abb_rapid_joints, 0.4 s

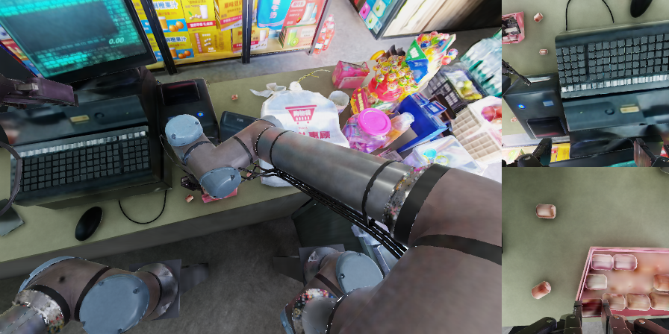R joints 125 -80 117 -120 -87 -150, 292 101 84, -14 -1 -99, 8 -100 0, 23. L joints 72 -127 112 -103 -81 -15, 376 343 438, 51 0 -86, 0 100 1, 87. Camera 74 1 766, 39 -8 -92, -9 -99 5
T_ROB_R: MoveAbsJ [124.6,-80.0,117.0,-120.5,-86.7,-149.8], vmax, fine, tool0;
T_ROB_R: g_MoveTo 23.2;
T_ROB_L: MoveAbsJ [71.8,-126.6,111.6,-103.4,-80.6,-14.8], vmax, fine, tool0;
T_ROB_L: g_MoveTo 87.1;

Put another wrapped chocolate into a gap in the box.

T_ROB_R: MoveAbsJ [124.4,-79.7,116.8,-120.2,-86.5,-150.0], vmax, fine, tool0;
T_ROB_R: g_MoveTo 38.2;
